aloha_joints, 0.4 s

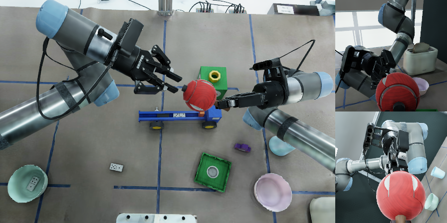R joints 44 -51 51 70 128 106, 416 -166 274, -26 96 9, 40 19 -90, 16. L joints -44 -142 -65 -188 -144 -16, 454 -40 313, -26 -87 -42, -96 28 0, 29. Camera 195 -22 807, 35 0 -94, 2 -100 1
[-0.769, -2.479, -1.134, -3.277, -2.508, -0.279, 0.33, 0.771, -0.892, 0.884, 1.218, 2.230, 1.855, 0.18]

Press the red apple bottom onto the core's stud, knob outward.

[-0.782, -2.468, -1.145, -3.286, -2.519, -0.291, 0.33, 0.771, -0.892, 0.884, 1.218, 2.230, 1.855, 0.00]
